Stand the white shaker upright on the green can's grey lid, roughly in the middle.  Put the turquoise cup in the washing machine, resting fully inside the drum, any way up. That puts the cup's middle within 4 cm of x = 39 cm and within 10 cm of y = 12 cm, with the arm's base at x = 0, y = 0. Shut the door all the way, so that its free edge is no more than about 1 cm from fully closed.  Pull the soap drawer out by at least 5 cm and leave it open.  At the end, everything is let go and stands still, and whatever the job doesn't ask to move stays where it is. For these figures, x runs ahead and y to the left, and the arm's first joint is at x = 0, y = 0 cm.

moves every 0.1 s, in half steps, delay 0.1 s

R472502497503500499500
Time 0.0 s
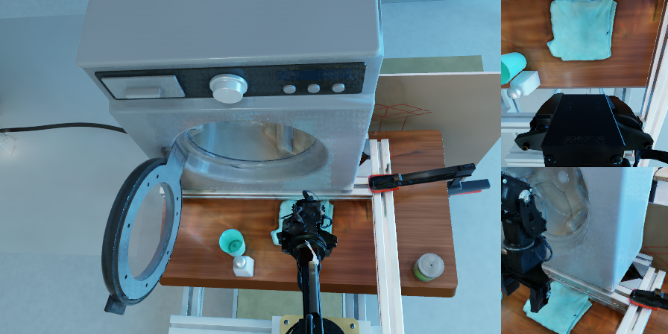C567 R500705291495599489401496511050

R446508492505498498500
R413508489509492496500
R394510483510494494500
R395516481509490496495
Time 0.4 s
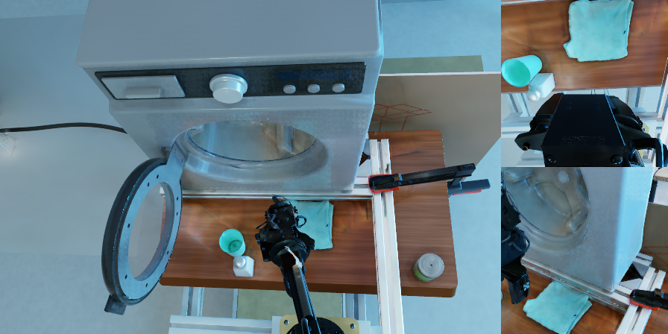C567 R485705291497600495401497514050

R403524483509488496495
R424536485505492496500
R441540488501492498500
R471528492
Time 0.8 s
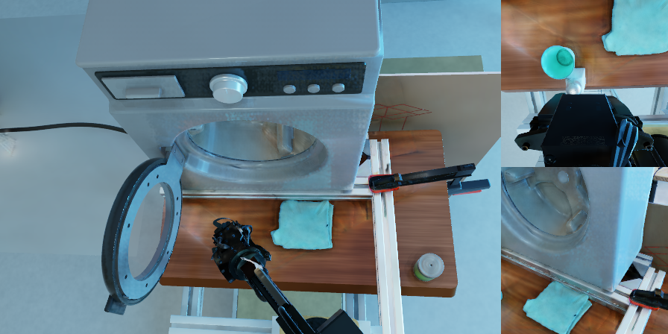C567 R471710288499600499401499511046

R489512494
R496504498
R496504500
R496504498
R496504498
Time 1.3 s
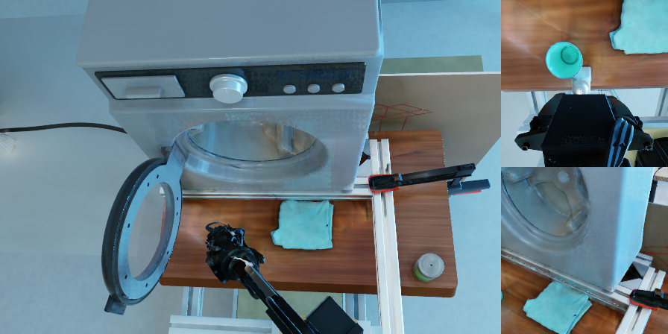C567 R469712288499600499401499510046

R496502498
hold
hold
hold
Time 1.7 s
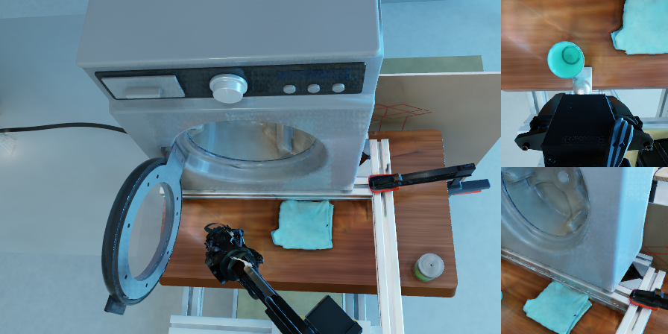C567 R468712288499600499400499509046

R500520500
R500538500
R502546496
R505548494
R507540490
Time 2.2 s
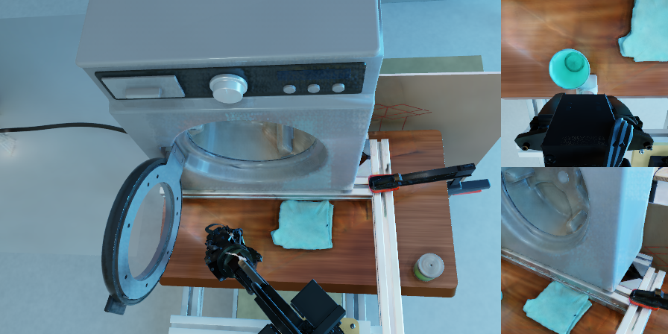C567 R467720290498600502400498509046

R507530490
R505516491
R505506491
R504502493
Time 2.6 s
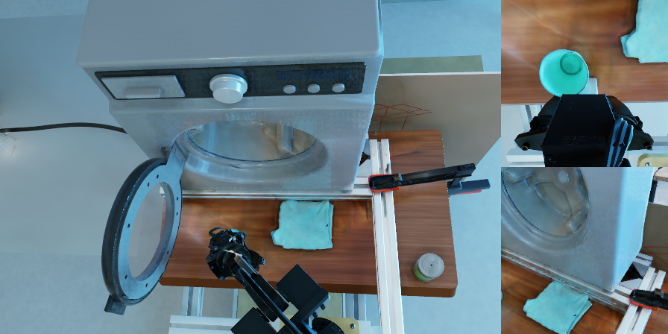C567 R467723289499600501400499510046

R505502494
R505502494498500499467
R503502495498500499467
R502500496498500499480
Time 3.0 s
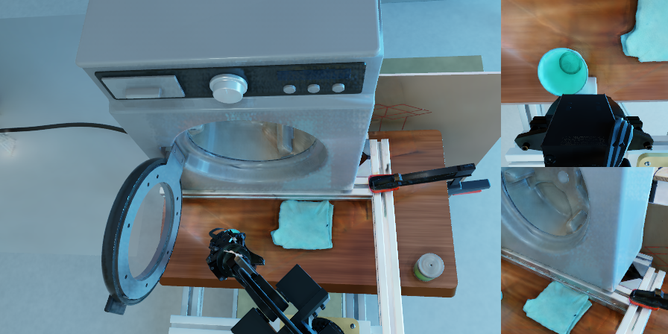C567 R467723289499600501400499510030

R502500496500500500485
R504502497500500500486
R501500498500500500486
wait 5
R506468489
R510436476
R540416489502518501490
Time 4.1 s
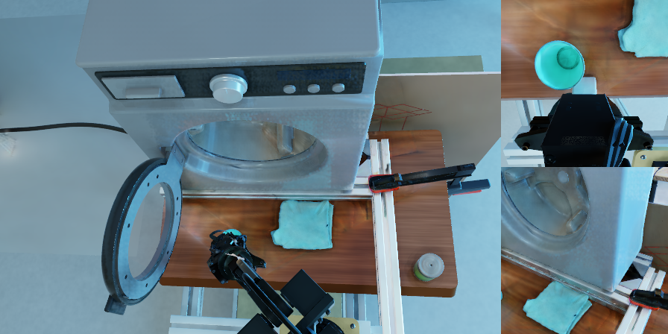C567 R469718286499600499400500510028

R569410506504538502490
R600436534505560503490
R615462553506574501490
R628474548501580498490
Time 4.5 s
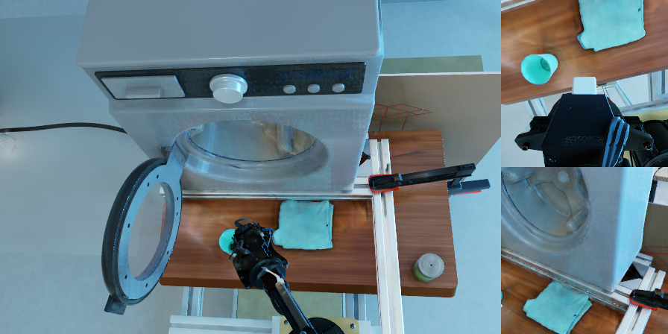C567 R486706289498600500411498546028

R629474542501578498490
R631472530504580497490
R636474516504578497490
R638478495503578499490
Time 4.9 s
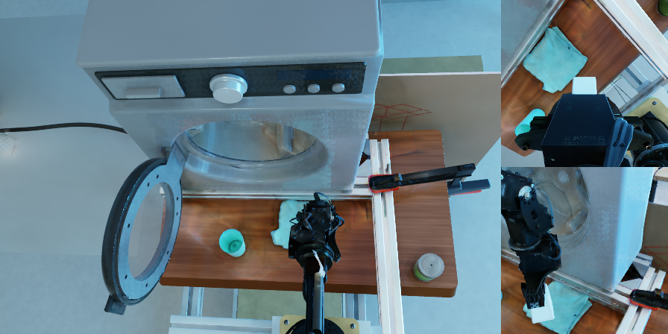C567 R511702293498600501448498585028

R637480483501576498490
R616482481501564498490
R596486484501552498490
R556490493499528497490
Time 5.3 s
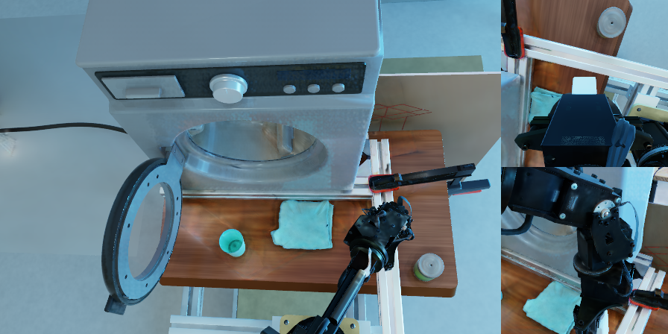C567 R533699290499600502489498599027

R524494497498510499490
R509494500
R509494500
R509494500
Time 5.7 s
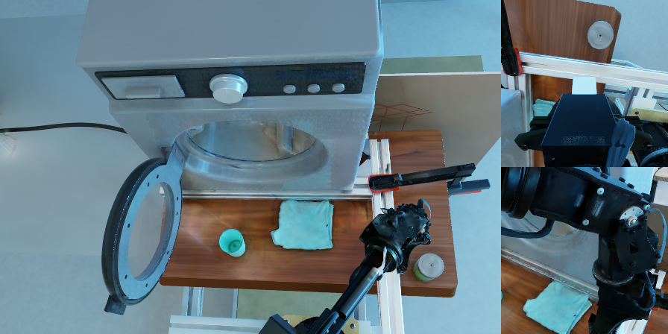C567 R535699289499600501492499600027

R509494500
R506496501
R504498500
hold
